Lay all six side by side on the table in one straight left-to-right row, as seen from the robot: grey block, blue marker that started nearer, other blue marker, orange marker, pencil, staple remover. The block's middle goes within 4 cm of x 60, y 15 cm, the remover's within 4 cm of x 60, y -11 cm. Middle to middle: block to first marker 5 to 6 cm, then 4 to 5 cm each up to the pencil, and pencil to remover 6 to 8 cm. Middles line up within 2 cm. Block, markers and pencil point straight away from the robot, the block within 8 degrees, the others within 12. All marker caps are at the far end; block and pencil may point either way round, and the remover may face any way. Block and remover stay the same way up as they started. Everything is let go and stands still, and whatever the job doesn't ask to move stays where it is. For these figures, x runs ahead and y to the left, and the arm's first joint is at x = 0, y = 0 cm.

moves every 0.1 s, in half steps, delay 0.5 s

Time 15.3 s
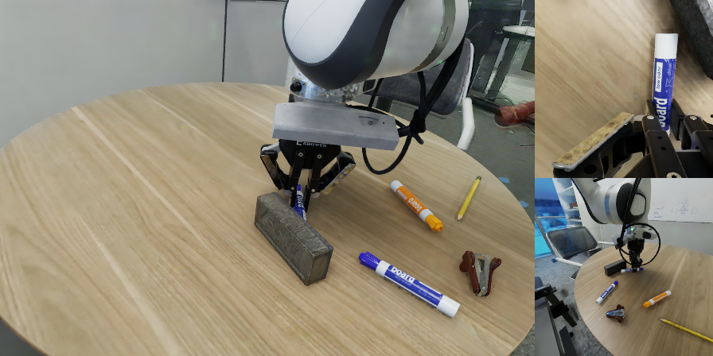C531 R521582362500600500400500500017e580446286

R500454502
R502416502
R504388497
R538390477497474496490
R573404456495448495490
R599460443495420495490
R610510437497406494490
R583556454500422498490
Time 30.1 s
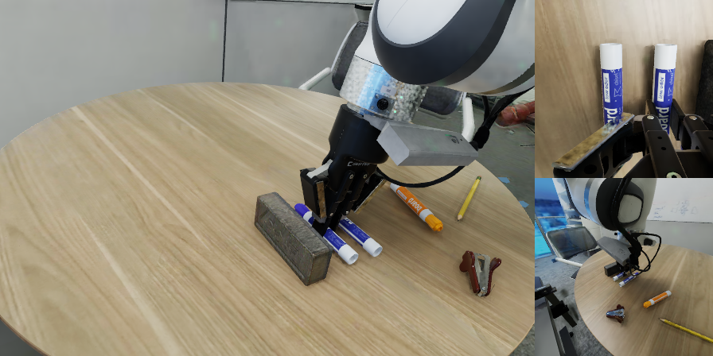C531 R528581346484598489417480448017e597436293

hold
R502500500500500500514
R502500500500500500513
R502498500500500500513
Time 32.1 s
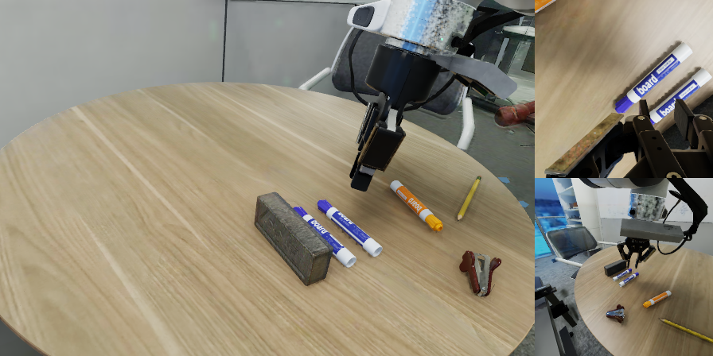C531 R539564354487599491488489401030e611426292

R556504530516378499500
R557508532514378497507
R557510534514378497500
R558520538511378496506
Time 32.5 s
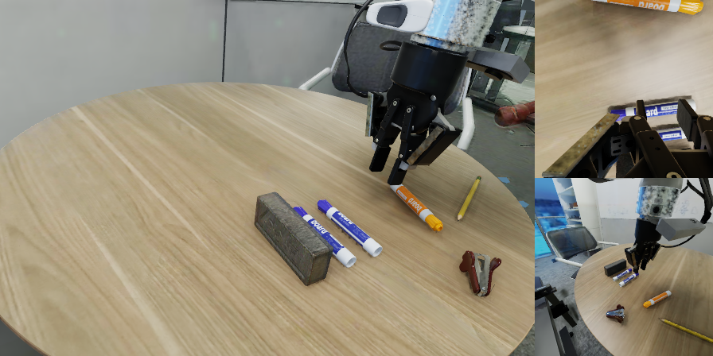C531 R549563358492599494548499412037e618426294

R557530542511378496500
R544546539508400497500
R528558531506424499500
R510546521504454499500
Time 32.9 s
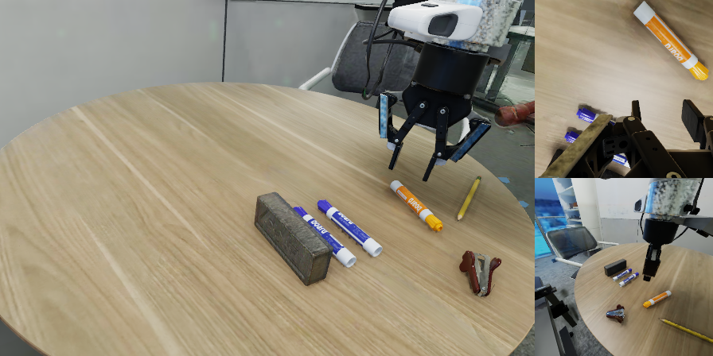C531 R559563362496600496590502457045e625427295

R497530515504476501500
R490514514504488501500
R490504514506492501500
R490500512506494499500
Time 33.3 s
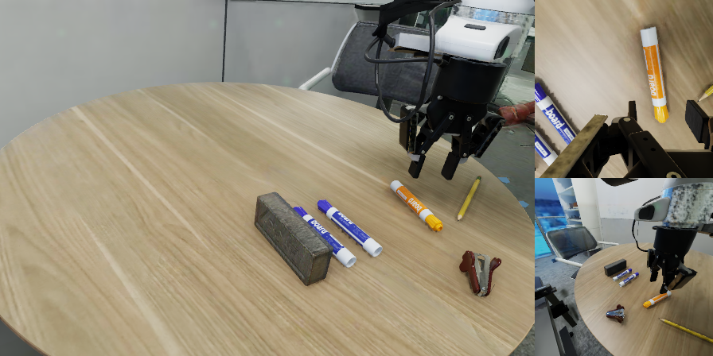C531 R569567367499600498599501513050e631430297

R492500510506496499500
R491502508
R495502505
R496504503
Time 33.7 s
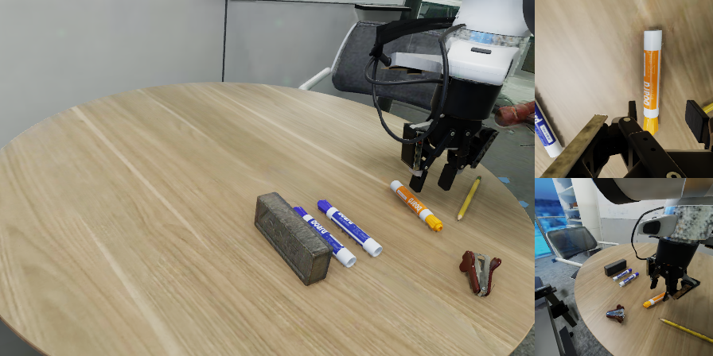C531 R570572368499600497597502526050e633434300

R496502501
hold
hold
hold
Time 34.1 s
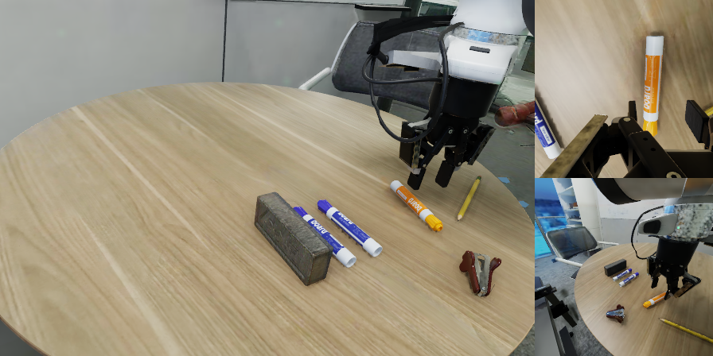C531 R569571369500600499596501529050e633435300

hold
hold
hold
hold
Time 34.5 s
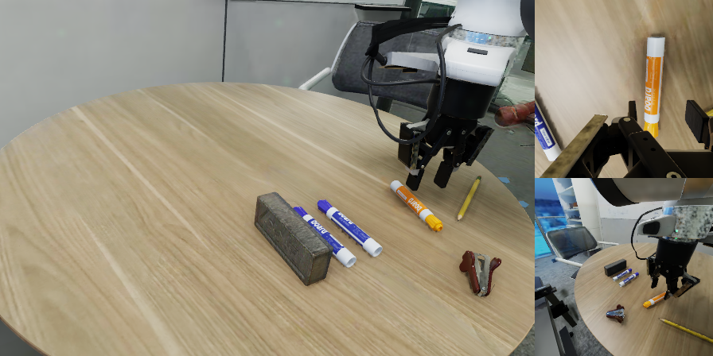C531 R569572369500600499596500528050e632435300

hold
hold
hold
R501514504
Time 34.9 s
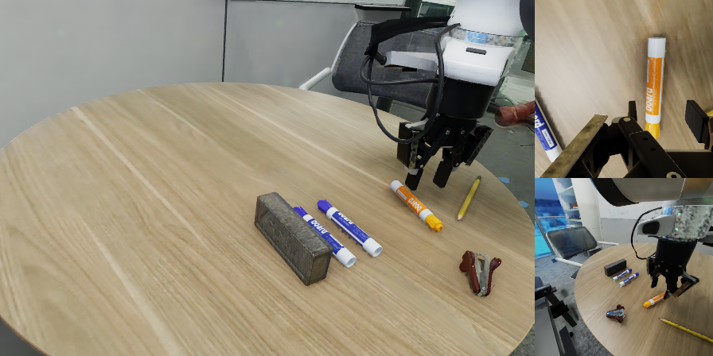C531 R569572369500600500596500528050e632435300

R497526507
R496540509
R494552511
R494552509
R496548509
R499534504
R500522502
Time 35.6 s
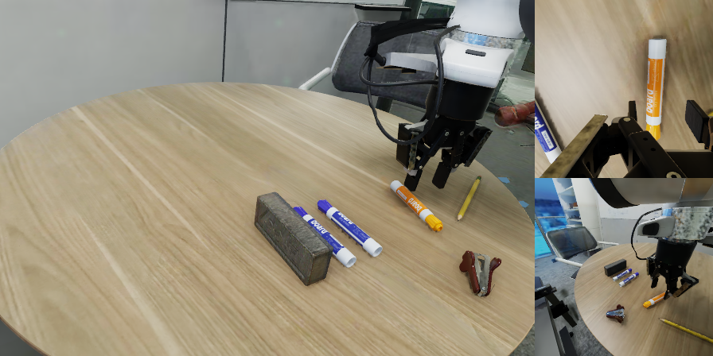C531 R569573369500600500596500528050e632436301

R502512502
R501506504
R501504504
R501502504
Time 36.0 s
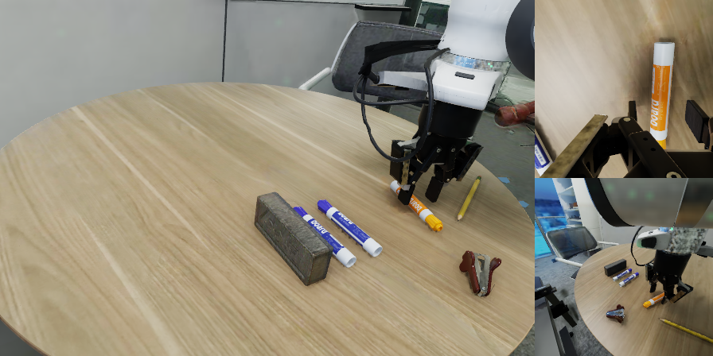C531 R568579369499600499596501528050e631440302

R501504504
R501504504
R500504502500500500460
R500502502500500500460
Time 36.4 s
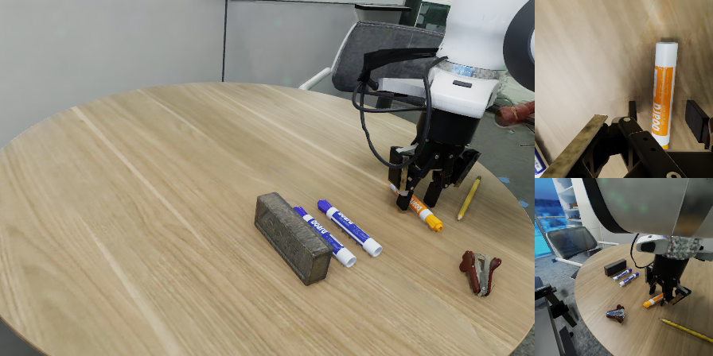C531 R568581369499600500596501528050e631442303

R500502500500500500460
R500502500500500500463
R500502500500500500472
R500500500500500500482
R500500500500500500483
R500500500500500500483
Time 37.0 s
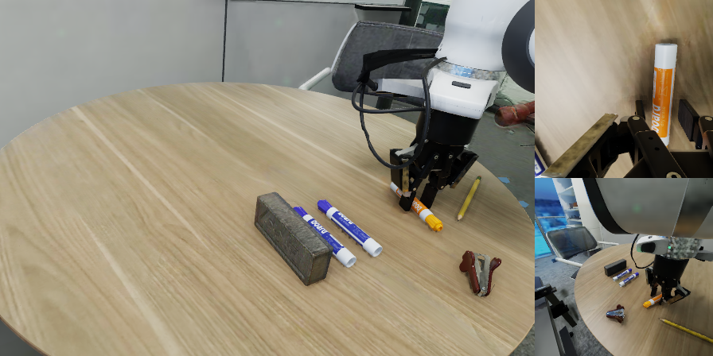C531 R568581370500600500596501528033e630442303

R500478500500500500483
R500456500
R493442495500534500490
R486432488500570500490
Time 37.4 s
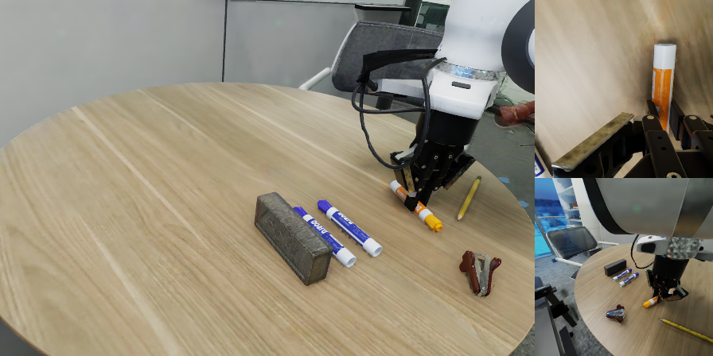C531 R568581370500600500596500528017e630442303

R480436477498600500490
R477444466496614501490
R479456461496620499490
R481466461496622499490
R483472462498624498490
R483474464498624498490
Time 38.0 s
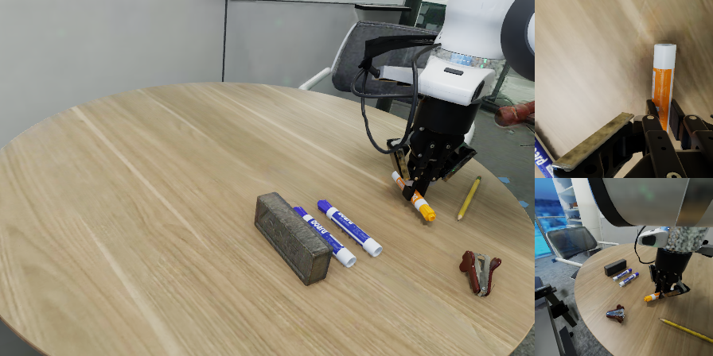C531 R566577372499600502600501508017e629440302

R486476466498624498490
R484478466498624498490
R484478466498626498490
R483480464498626498490
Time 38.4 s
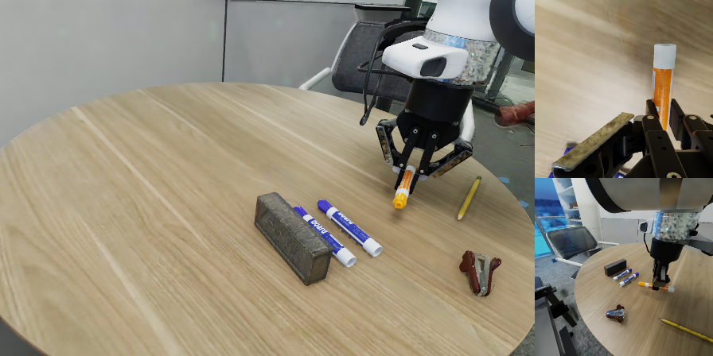C531 R561573369499600501586502450017e624435300

R483482464498626500490
R483484462498626500490
R481488463496624501490
R481490461496624501490
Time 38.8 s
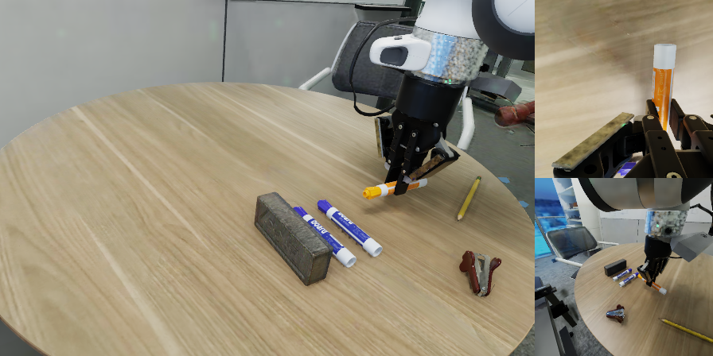C531 R556573366500600502539501408017e616432297

R479500461496622501490
R478510459496618501490
R487528464496582499490
R494542469496548499490
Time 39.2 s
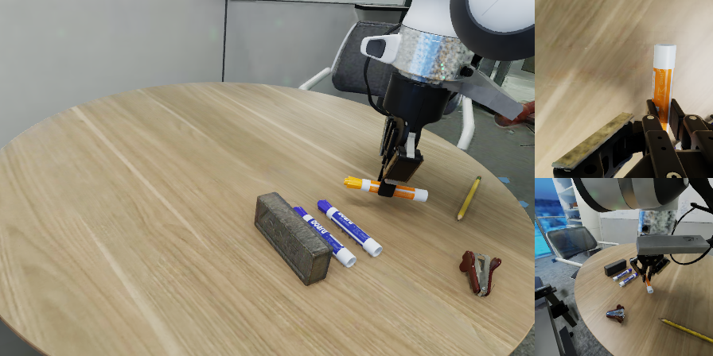C531 R552573364500600502476502403017e608431294

R502538477496522501490
R507528482494512501490
R508516486494508501490
R506506489494506501490
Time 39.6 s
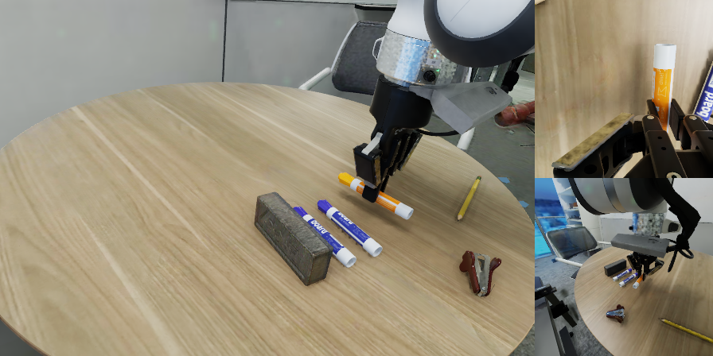C531 R547574361501600502425502434017e601431291

R502510487494504503490
R500516488
R500516488
R500514490
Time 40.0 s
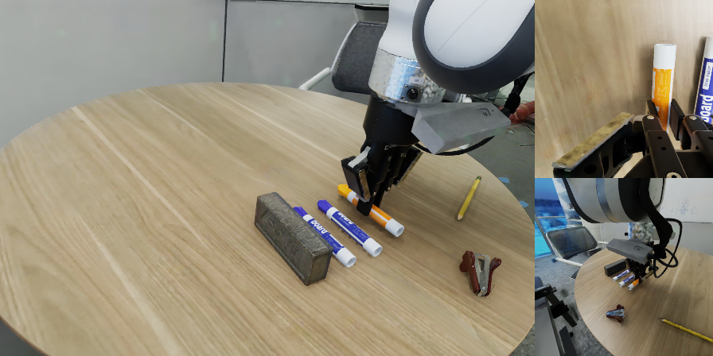C531 R546579359502600502417502445017e597433291

R501510492
R501506492
R499504494
R499502496
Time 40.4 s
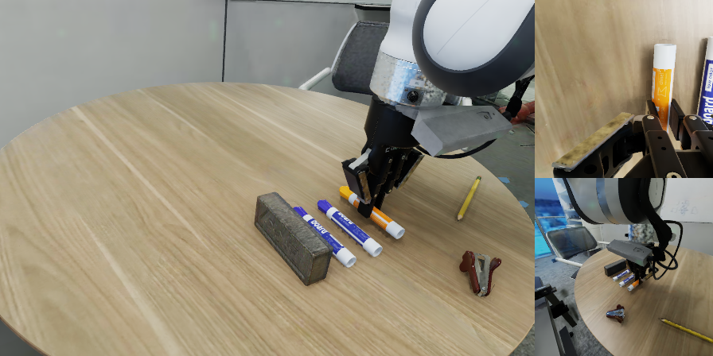C531 R547579359501600501416502446017e597433291

hold
hold
hold
R499500496
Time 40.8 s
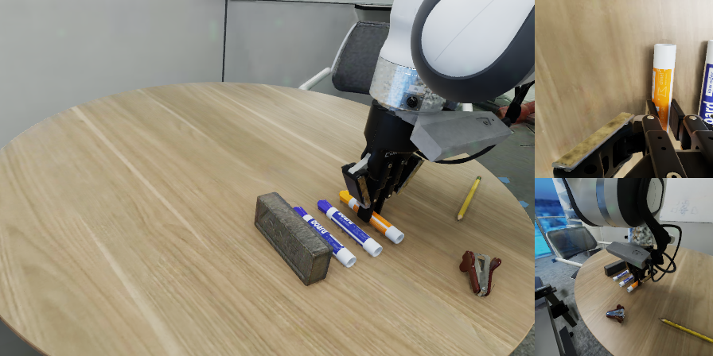C531 R547581358501600500415501447017e597434291

R499500496
hold
hold
hold
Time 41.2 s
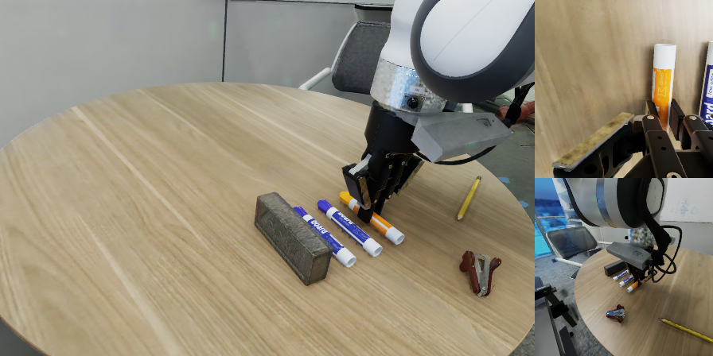C531 R547581358501600500416500446017e597434292

hold
R502500498500500498514
R502500498500500498513
R502496498500500498513
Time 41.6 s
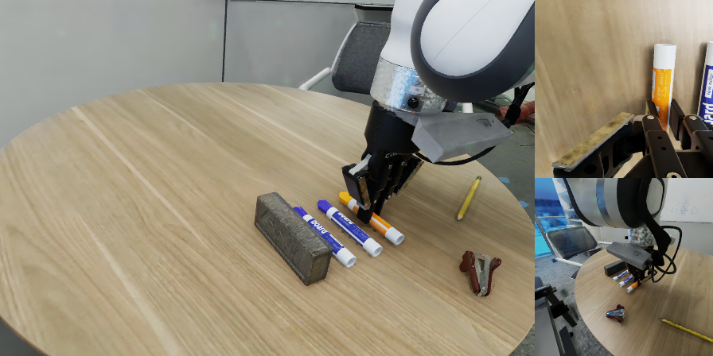C531 R546581358500600500416500446017e597434292

R502492498500500498506
R502470498
R502450498
R514416489500512498500
R529388478500524498500
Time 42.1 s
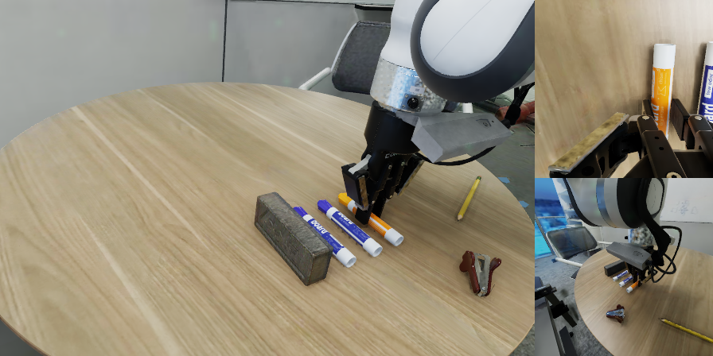C531 R546581358500600500416500446027e598434292

R567394447500554498509
R602410414499578496509
R629440393499594496522
R640462387501602496515
